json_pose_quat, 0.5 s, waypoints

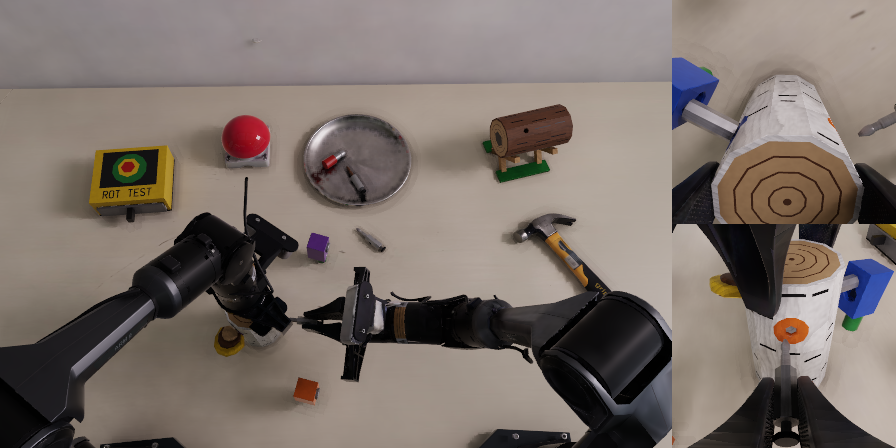R 210 36 93, 13 90 -41, 99 -14 2, 11. L 228 127 116, 0 -1 -100, -63 -77 1, 70. Camera 1 1 876, 43 0 -90, -2 -100 0
{"right": {"position": [0.210, 0.036, 0.093], "rotation": [0.350, -0.631, -0.555, -0.414], "gripper": 0.011}, "left": {"position": [0.228, 0.127, 0.116], "rotation": [0.004, 0.942, -0.336, 0.000], "gripper": 0.070}}

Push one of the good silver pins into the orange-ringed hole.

{"right": {"position": [0.215, 0.039, 0.092], "rotation": [0.344, -0.638, -0.555, -0.408], "gripper": 0.000}, "left": {"gripper": 0.050}}
